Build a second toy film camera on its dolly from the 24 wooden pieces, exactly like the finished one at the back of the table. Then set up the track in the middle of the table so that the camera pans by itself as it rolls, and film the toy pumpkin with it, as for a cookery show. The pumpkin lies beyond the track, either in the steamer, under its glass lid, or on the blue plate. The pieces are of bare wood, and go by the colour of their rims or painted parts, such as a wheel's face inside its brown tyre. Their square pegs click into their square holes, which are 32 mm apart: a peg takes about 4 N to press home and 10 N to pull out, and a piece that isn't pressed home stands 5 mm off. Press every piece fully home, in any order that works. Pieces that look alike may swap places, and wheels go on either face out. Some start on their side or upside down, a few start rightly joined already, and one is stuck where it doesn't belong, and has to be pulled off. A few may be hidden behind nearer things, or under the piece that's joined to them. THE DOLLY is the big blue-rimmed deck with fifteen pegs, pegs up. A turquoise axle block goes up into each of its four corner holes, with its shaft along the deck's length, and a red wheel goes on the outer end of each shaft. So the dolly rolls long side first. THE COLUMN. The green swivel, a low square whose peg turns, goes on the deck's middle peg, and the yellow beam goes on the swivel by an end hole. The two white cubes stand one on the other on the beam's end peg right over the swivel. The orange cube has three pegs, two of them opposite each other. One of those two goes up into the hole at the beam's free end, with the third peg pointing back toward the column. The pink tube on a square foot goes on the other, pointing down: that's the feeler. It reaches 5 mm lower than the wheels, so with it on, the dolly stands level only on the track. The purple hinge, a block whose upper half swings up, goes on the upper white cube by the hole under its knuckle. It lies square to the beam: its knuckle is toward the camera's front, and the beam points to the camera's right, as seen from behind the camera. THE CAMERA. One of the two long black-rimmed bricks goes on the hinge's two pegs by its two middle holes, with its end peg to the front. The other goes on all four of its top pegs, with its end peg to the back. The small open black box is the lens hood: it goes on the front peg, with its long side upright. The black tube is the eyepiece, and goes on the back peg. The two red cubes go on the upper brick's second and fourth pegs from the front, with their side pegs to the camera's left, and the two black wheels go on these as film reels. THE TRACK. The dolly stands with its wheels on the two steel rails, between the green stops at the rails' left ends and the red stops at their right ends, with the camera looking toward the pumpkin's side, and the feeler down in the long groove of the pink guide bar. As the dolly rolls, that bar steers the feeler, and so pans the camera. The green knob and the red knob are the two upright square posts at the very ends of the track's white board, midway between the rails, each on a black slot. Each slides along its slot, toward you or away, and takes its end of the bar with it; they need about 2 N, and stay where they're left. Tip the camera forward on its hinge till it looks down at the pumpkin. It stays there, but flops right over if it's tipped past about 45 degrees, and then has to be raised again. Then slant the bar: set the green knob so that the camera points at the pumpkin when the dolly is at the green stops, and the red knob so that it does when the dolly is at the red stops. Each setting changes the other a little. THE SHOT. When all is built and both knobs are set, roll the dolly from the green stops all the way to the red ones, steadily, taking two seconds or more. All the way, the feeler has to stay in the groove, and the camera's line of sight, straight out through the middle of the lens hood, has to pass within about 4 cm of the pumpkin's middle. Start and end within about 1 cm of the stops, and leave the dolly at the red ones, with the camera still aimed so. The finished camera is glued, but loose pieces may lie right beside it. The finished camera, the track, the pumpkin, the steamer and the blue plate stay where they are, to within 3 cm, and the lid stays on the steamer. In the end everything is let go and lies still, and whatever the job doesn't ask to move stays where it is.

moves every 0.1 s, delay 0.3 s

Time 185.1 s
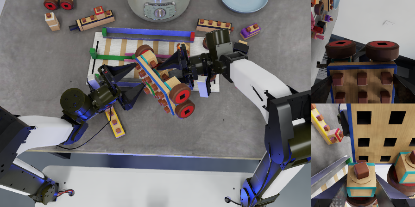C570 R497658336403525492474407527031 L486650330584492554475407525077

hold
hold
R498500501
R497500500
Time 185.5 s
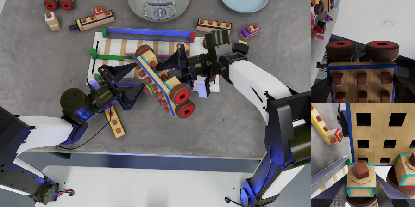C570 R496658335403525492474407527031 L486650330584492554475407525077

hold
hold
hold
hold
R500500500501501500490
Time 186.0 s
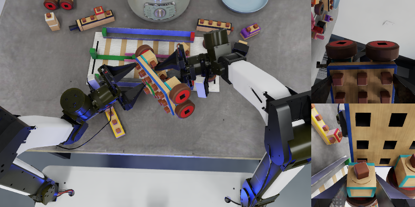C570 R496658335403525492474407526031 L486650330584492554475407525077

R499500500
R498499499
R498500498
R498500498
R498500498
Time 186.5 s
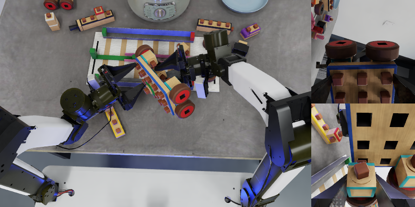C570 R496658335403525493474407526031 L486650330584492554475407525077

R499500498
R499500497
R498501498
R498502498
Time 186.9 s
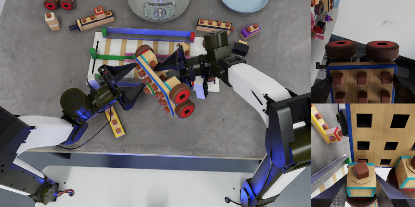C570 R495658335403525494474407526031 L486650330584492554475407525077

R497501499
R497500500
R497499500
R497497499
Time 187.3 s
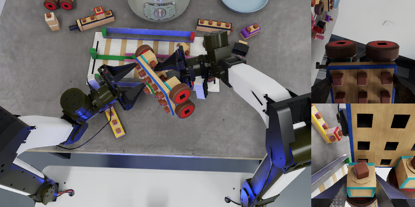C570 R495658335403525495474407525031 L486650330584492554475407525077

R499497497
R499498496
R500499495
R501500494
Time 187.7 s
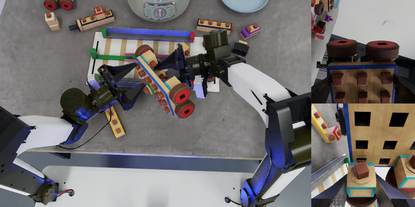C570 R495658336403525495474407525031 L486650330584492554475407525077

R501501495
R501502497
R500502499
R499502500
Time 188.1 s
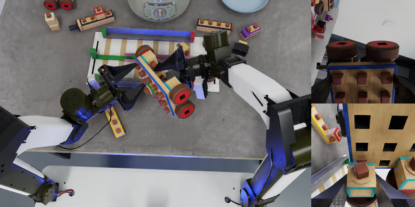C570 R495658335403526495474407526031 L486650330584492554475407525077

R498501499
R497500498499498501490 L500499501
R496500496498498501490 L500498501501500500490
R495499493498497502490 L500497502
